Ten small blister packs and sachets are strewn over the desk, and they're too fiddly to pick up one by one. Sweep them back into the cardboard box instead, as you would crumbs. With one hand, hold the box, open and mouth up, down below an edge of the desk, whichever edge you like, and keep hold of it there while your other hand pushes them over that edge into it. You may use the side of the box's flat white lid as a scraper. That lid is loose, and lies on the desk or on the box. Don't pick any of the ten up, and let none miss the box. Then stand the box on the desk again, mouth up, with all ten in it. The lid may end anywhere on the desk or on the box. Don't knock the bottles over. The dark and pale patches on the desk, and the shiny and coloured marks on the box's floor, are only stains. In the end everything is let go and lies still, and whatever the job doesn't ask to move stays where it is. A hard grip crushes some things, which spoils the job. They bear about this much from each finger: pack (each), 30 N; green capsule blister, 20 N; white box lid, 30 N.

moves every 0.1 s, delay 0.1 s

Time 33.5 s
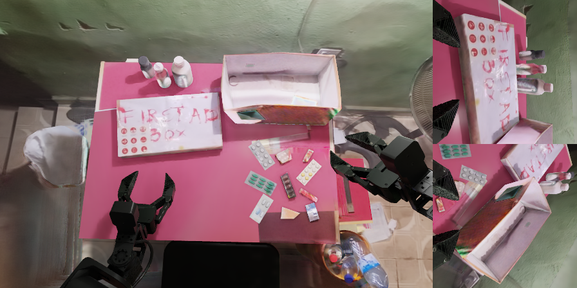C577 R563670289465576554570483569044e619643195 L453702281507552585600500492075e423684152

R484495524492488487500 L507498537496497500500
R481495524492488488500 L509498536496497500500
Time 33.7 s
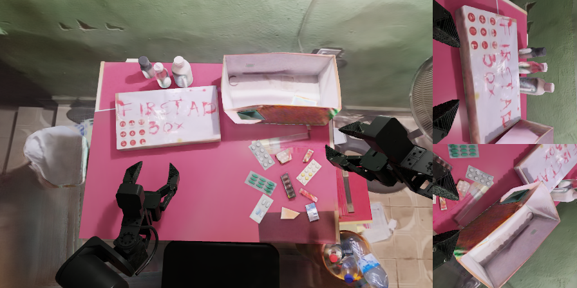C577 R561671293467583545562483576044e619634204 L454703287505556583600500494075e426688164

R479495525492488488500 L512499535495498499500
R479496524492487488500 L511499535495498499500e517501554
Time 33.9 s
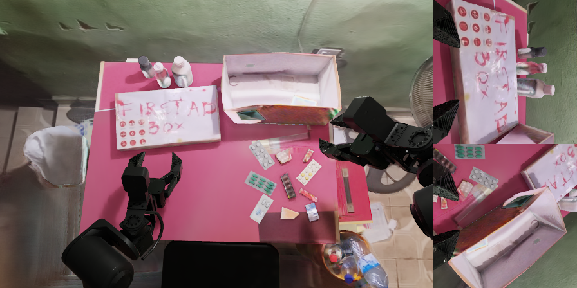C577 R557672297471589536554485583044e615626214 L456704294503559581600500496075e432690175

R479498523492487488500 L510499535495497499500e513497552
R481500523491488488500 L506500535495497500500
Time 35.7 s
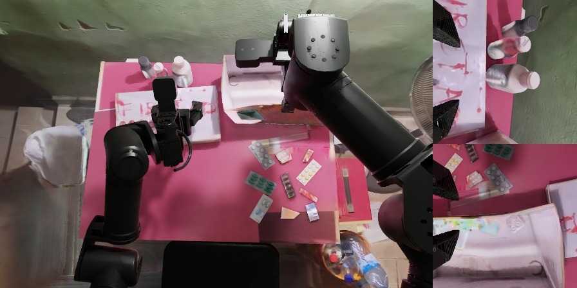C577 R538684320505599490507510599044e563610248 L467707328497576565600499506075e438677222

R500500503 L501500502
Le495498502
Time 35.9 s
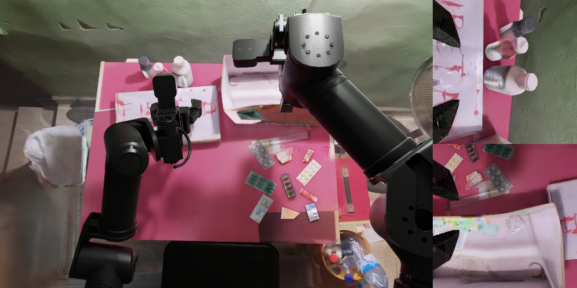C577 R538685321506599489506511599044e560610248 L467707329496576565600500506075e436676223

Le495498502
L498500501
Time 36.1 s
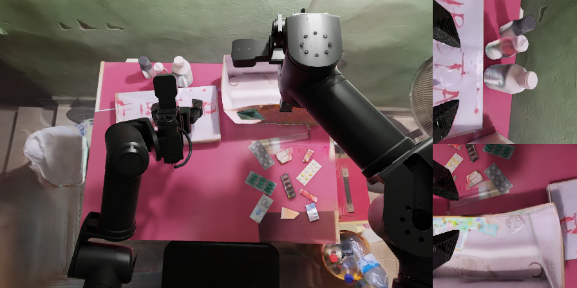C577 R538685321507599489506511599044e559610248 L468707329496576565600500506075e435676224

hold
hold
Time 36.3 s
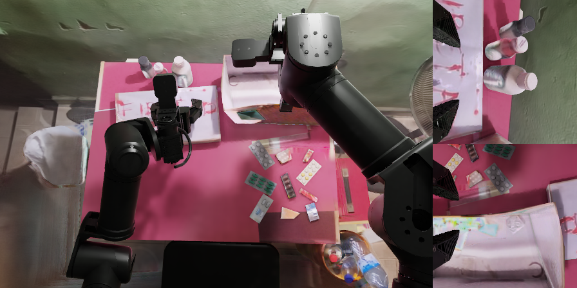C577 R538684321507599489506510599044e559610248 L467707329496576565600500506075e435676224

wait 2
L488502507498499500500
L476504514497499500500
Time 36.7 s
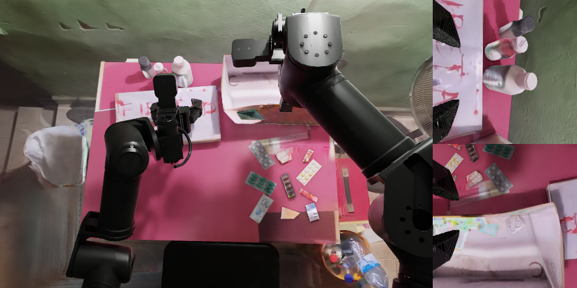C577 R538684321507599489506510599044e559610248 L467707330496577564600500506075e434675224

L468502519497499500500
L467502519497499500500e470478517
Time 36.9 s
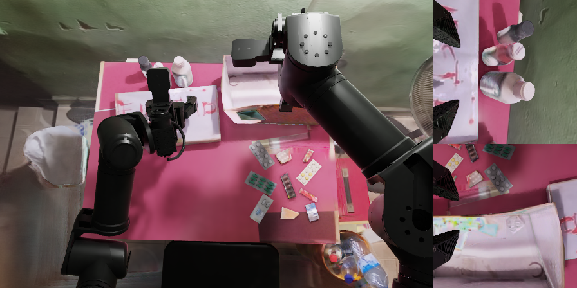C577 R538684321507599489506510599044e559610248 L462708333496578562600500506075e432672227

L469503519497500500500e470476517
L469505520497500502500
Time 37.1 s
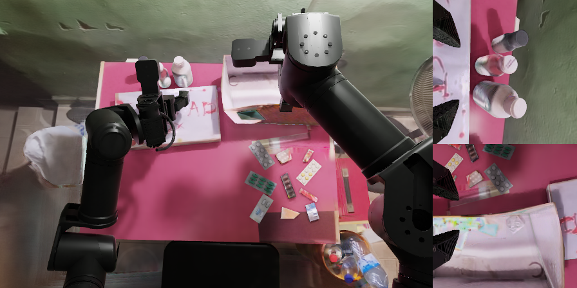C577 R538684321507599489506510599044e559610248 L456709337497580560600499506075e427668231

L481507522
L490509523
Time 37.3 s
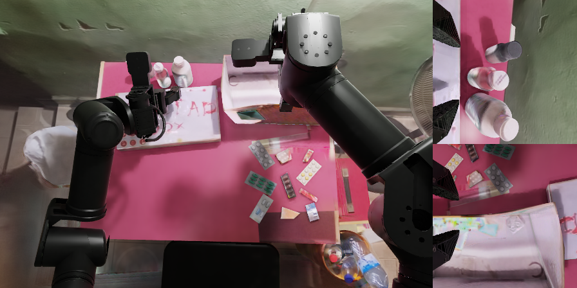C577 R538684321507599489506510599044e559610248 L451710341496581559600500506075e424664234

L496514515
L497516508
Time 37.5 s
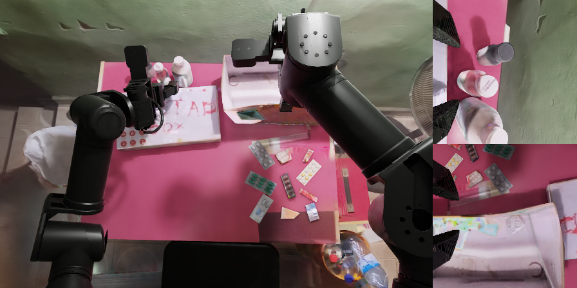C577 R538684321507599489506510599044e559610248 L450712346496581559600500506075e424661236

L499516499
L499514494
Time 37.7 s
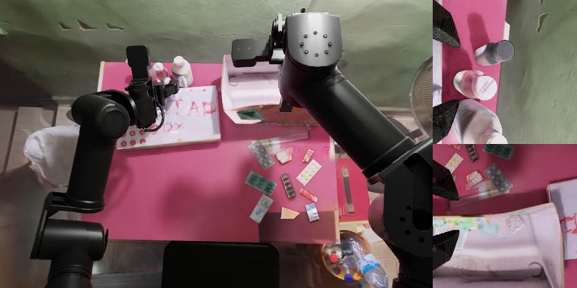C577 R538684321507599489506510599044e559610248 L450715347496581559600500506075e424661236

L499511484500501500500e488510487
L499507477500502500500e484514482
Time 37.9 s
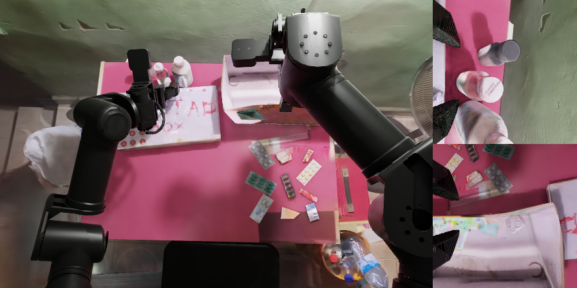C577 R538684321507599489506510599044e559610248 L450717345496581559600500506075e423662235

L498505471500503501500
L500506467
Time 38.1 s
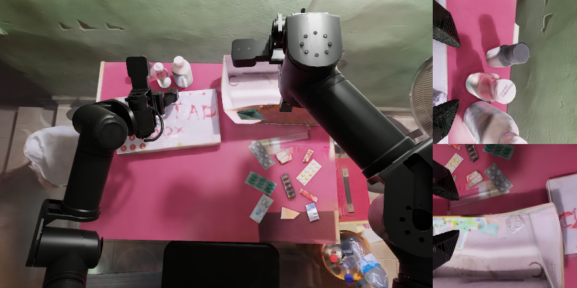C577 R538684321507599489506510599044e559610248 L449718341497580560600500505075e419665231

L499505465499502500500
L500504463499503500500
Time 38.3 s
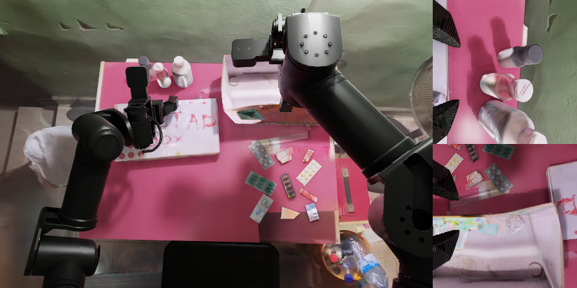C577 R538684321507599489506510599044e559610248 L449718334498580559600500503075e417668227

L498503463500503501500
L498504463500503501500
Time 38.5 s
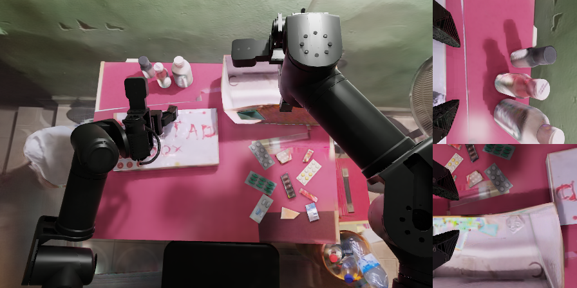C577 R538684321507599489506510599044e559610248 L449718327499580559600500501075e414672222

L498504463
L498504463499502500500
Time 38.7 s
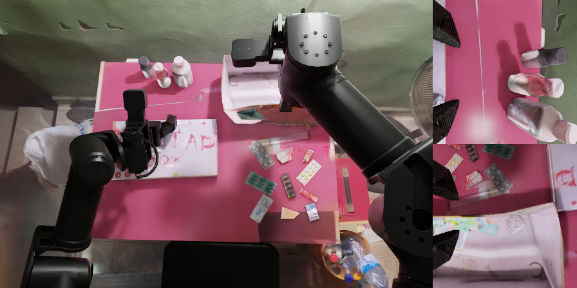C577 R538684321507599489506510599044e559610248 L449718320500580560600500500075e412674216

L499504462499503500500
L498503463499503500500
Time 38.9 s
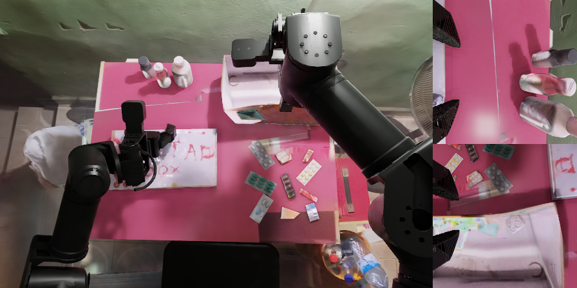C577 R538684321507599489506510599044e559610248 L448718313501580559600500498075e409676211

L497503463500503500500
L496503463500503501500
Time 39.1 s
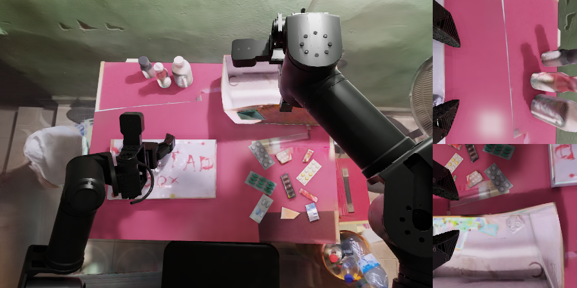C577 R538684321507599489506510599044e559610248 L448719306503580559600500496075e406677205

L498503462
L498503463499502500500
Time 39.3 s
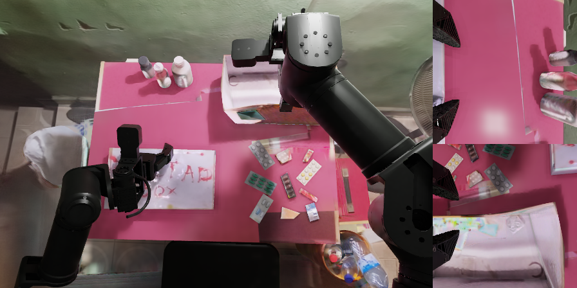C577 R538684321507599489506510599044e559610248 L447719299503580560600500494075e404678199

L498503463499503500500
L496502463
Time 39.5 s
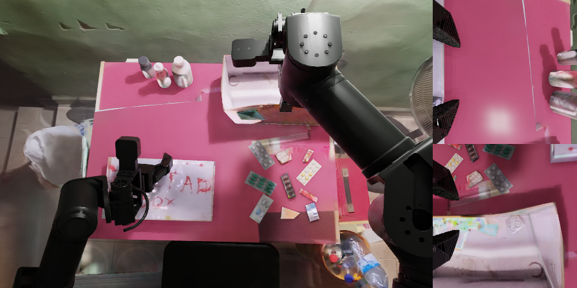C577 R538684321507599489506510599044e559610248 L447719292504580559600500492075e401678193

L497502462500503500500
L497502463
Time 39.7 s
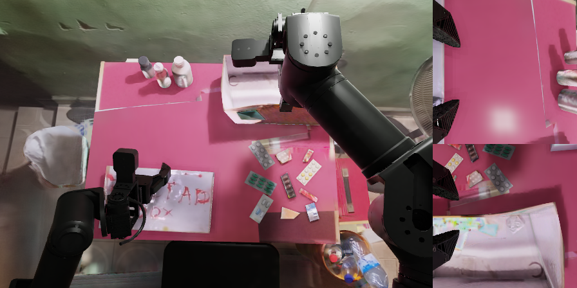C577 R538684321507599489506510599044e559610248 L446719285506580559600500491075e399678186

L496502465499502501500
L497502468e487489470
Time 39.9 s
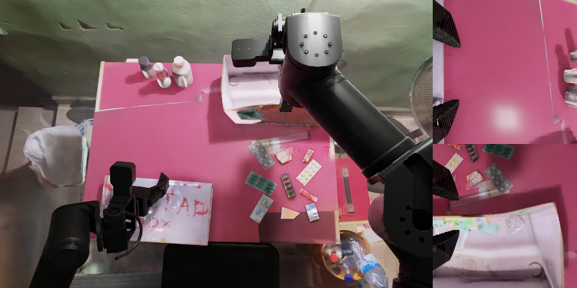C577 R538684321507599489506510599044e559610248 L445719278506580559599500489075e396676180

L497502469499502500500
L497502469499503500500
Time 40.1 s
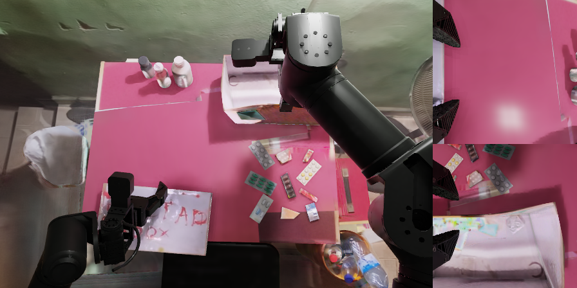C577 R538684321507599489506510599044e559610248 L445719272507580559599500488075e393674174

L497488483502499495500
L498473497504495490500
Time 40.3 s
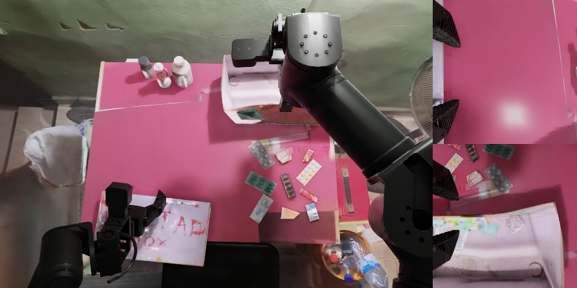C577 R538684321507599489506510599044e559610248 L444718267509580559599499486075e391672169

L497470499505493488500
L497474493506493487500
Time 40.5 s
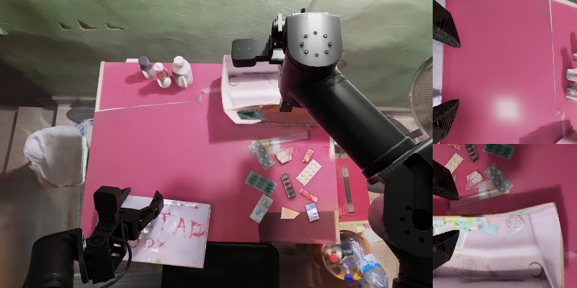C577 R538684321507599489506510599044e559610248 L444712267513578562599491490075e391671164

L498479483506493485500
L496483478505492484500
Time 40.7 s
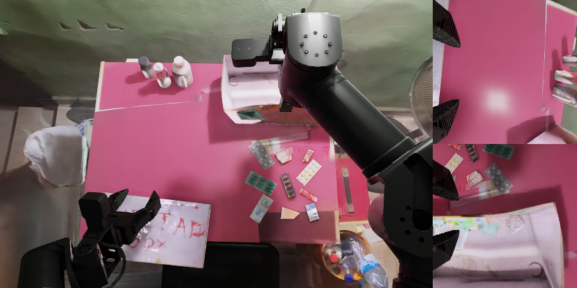C577 R538684321507599489506510599044e559610248 L445707266519573566598480493075e393670156

L496488472505492484500
L495489470505492484500
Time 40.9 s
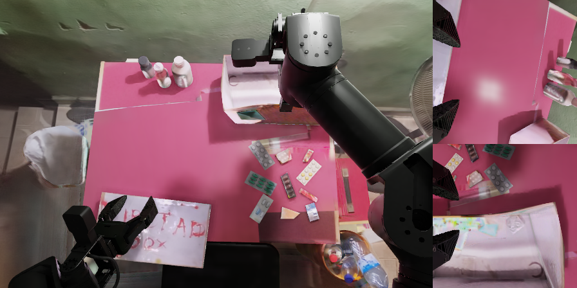C577 R538684321507599489506510599044e559610248 L444703262525567570595468497075e399668144

L496490467504492484500
L495490469505492484500
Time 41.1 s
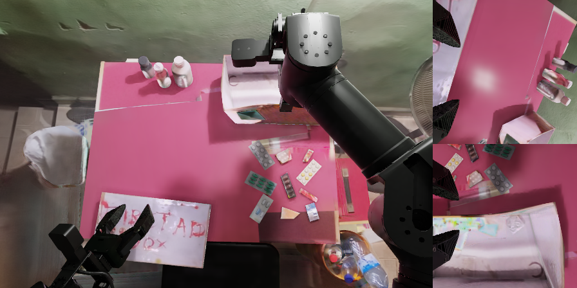C577 R538684321507599489506510599044e559610248 L444700256530561574590456500075e407663130

L496492468504492484500e531444449
L497493468504492484500e523438458
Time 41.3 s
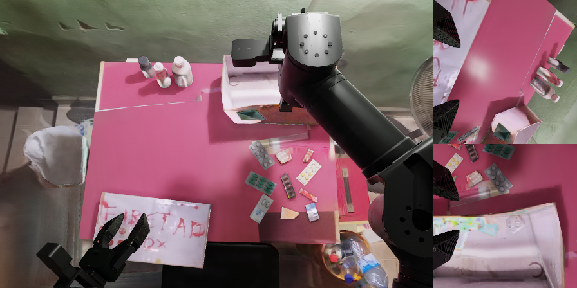C577 R538684321507599489506510599044e559610248 L443697251533553578584445502075e416655119

L501498466503494484500
L500501466503493483500
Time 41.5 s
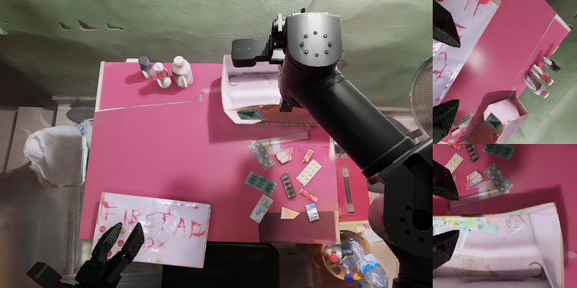C577 R538684321507599489506510599044e559610248 L443694245536545582576436502075e421644111

L498501470504491483500e527457483
L499503471503489484500e513456488
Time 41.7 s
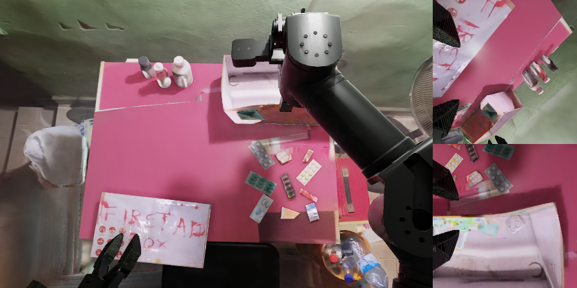C577 R538684321507599489506510599044e559610248 L443693240537537585568426503075e427635107

L503506469502490484500
L503507470503491483500
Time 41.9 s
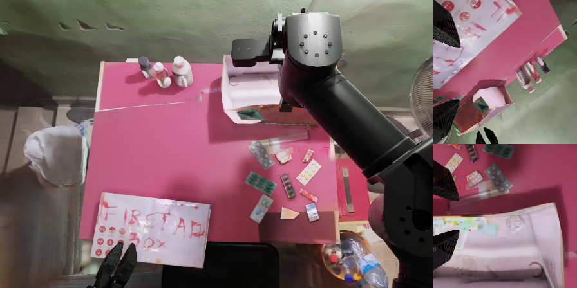C577 R538684321507599489506510599044e559610248 L443693234534530589558419505075e430628104

L502507472504490483500e501479498
L502507472503490484500e499483499
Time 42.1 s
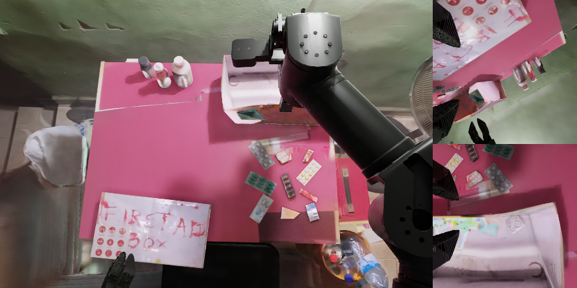C577 R538684321507599489506510599044e559610248 L443693229531523592548412506075e432623103

L504507473503492485500
L502505478503493487500
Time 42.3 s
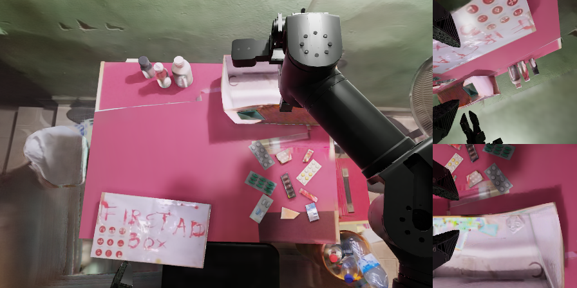C577 R538684321507599489506510599044e559610248 L443694223528517595537407506075e432620103

L501505483502493490500e490495501
L501503491501496494500e480495502
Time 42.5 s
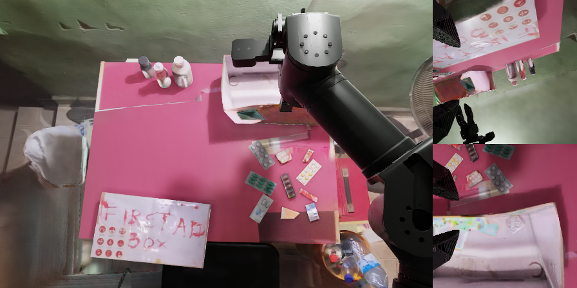C577 R538684321507599489506510599044e559610248 L443694220524513596529404505075e432619103

L504503491500498495500
L502501491501498495500
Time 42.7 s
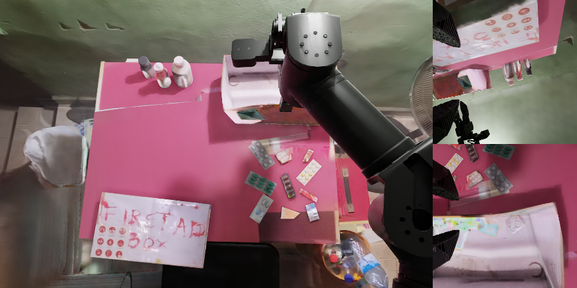C577 R538684321507599489506510599044e559610248 L443695218522511597525403505075e429618103

L501502491501497495500e484499502
L501502492501497495500e478500503
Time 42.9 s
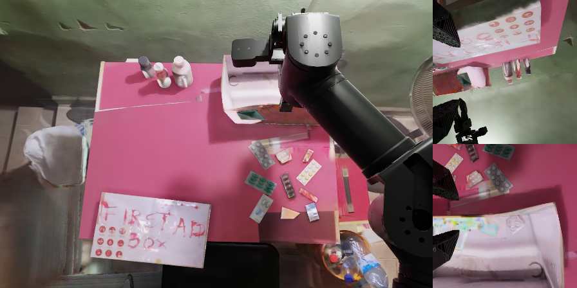C577 R538684321507599489506510599044e559610248 L443695216520509597521402505075e428618104

L504502491501498494500
L502502491501498495500
